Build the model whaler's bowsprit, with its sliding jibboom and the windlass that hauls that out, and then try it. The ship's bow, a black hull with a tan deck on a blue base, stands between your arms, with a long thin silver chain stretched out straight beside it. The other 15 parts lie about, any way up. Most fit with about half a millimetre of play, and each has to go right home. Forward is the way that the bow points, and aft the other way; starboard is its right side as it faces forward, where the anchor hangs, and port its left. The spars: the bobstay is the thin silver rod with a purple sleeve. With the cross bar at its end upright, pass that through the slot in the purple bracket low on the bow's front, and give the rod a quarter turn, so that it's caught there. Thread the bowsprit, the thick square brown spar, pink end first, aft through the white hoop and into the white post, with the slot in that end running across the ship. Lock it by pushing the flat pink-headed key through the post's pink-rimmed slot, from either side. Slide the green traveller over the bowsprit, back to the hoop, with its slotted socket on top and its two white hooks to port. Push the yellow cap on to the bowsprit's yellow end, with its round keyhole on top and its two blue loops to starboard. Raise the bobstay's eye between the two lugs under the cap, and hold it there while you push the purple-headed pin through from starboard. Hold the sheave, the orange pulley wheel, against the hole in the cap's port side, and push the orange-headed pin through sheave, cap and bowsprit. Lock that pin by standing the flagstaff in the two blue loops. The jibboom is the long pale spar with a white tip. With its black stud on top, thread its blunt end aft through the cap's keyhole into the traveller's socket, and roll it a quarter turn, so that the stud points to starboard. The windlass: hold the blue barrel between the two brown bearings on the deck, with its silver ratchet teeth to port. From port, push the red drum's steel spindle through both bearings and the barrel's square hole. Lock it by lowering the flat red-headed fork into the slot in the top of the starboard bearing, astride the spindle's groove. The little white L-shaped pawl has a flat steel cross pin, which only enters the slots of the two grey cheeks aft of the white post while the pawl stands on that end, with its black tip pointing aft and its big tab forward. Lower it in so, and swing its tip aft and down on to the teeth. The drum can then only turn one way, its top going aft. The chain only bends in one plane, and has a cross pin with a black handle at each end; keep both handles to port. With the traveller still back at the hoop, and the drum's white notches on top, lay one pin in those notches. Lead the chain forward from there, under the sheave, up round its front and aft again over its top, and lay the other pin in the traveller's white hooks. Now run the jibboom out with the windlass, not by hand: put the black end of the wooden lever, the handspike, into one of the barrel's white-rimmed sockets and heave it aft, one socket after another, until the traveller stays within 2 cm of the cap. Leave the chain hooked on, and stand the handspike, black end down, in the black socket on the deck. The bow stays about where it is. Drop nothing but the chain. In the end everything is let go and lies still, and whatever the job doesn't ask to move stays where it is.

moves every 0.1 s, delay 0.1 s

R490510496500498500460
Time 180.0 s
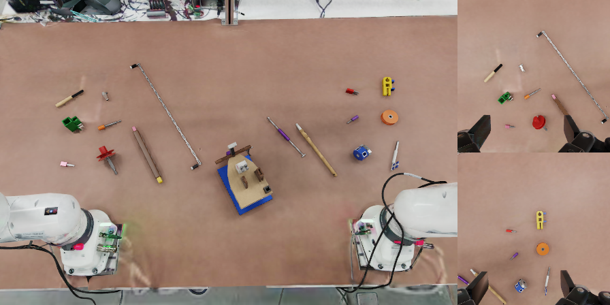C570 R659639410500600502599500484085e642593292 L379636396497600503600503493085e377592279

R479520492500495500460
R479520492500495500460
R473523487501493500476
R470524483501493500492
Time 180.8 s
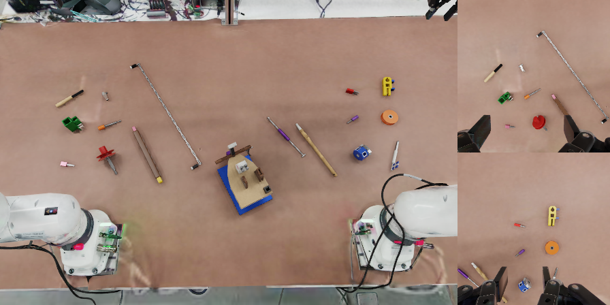C570 R647652407500600500600500493043e640592287 L379636396497600503600503493085e377592279

R470526479502492499500
R477520482502493499500
R476521482502493499500
R476522482502492499500
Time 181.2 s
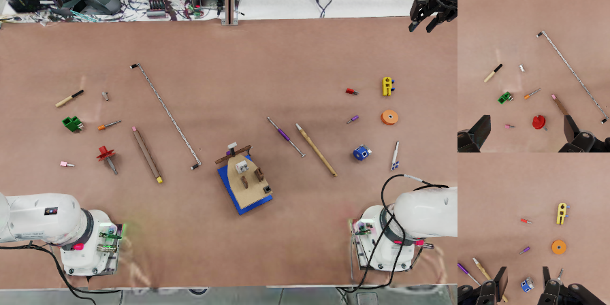C570 R638660403500600500600500499043e639591283 L379636396497600503600503493085e377592279

R472525481502492500500
R478518483502493500500
R476519483502493500500
R474520482502493500500
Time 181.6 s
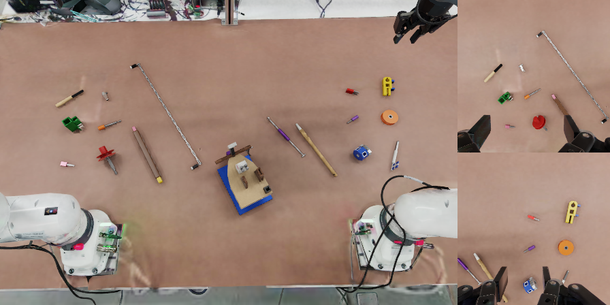C570 R631667400500600500600500506043e638591280 L379636396497600503600503493085e377592279

R470524481502492500500
R477518484502494500500
R475519484502493501500
R474520483502493501500
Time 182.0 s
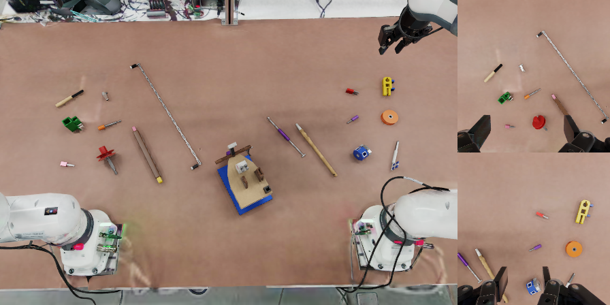C570 R623675396500600500599500513043e638591278 L379636396497600503600503493085e377592279

R469524482502492501500
R476517484502494501500
R474518484502494501500
R473519484502494502500
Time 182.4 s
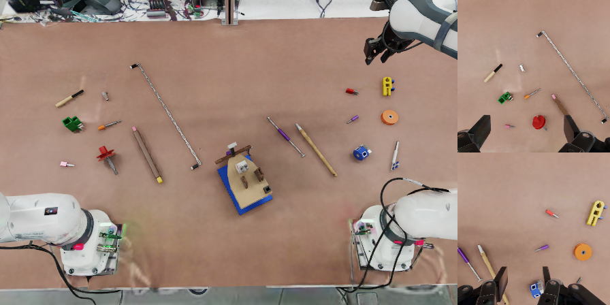C570 R616683393501600499598499520043e637591277 L379636396497600503600503493085e377592279

R468523482502493502500
R475517484502494502500
R473518484502494502500
R472520484502494502500
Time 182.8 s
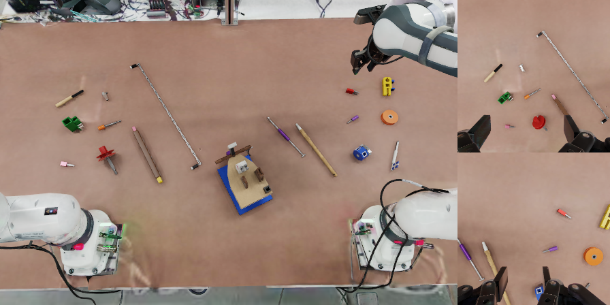C570 R608690389501600500597499526043e636591277 L379636396497600503600503493085e377592279

R467524483502493502500
R474518486501494502500
R473520486501494502500
R471522488501494502500
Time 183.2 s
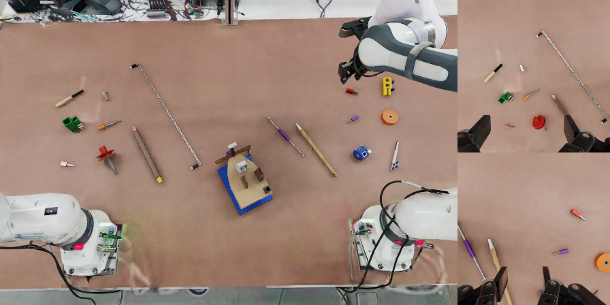C570 R601697385501600501595498533043e635591276 L379636396497600503600503493085e377592279

R467527487501493503500
R473522490500495503500
R472524490500495502500
R470525490500494502500
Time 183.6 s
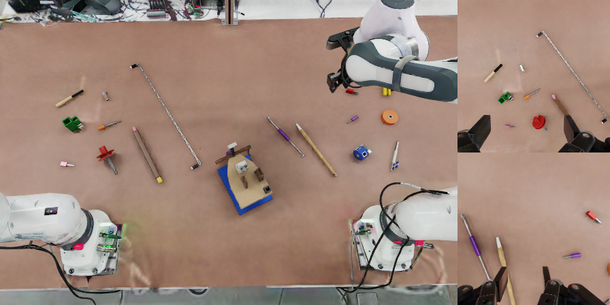C570 R593704381501600501592499539043e634591277 L379636396497600503600503493085e377592279

R466529489500493502500
R472523491500495502500
R472524490499495502500
R470526490500495502500
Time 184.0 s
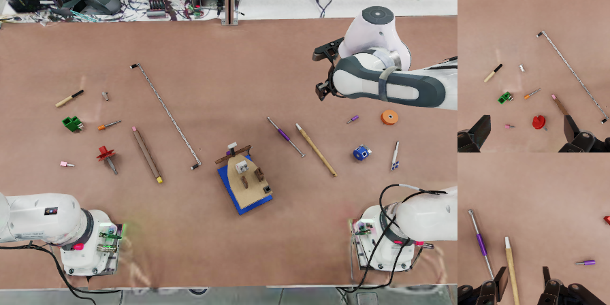C570 R586712378501600501589499545043e632591281 L379636396497600503600503493085e377592279

R466529489500494502500
R473523491500496501500
R472524490500496501500
R471526491500496501500
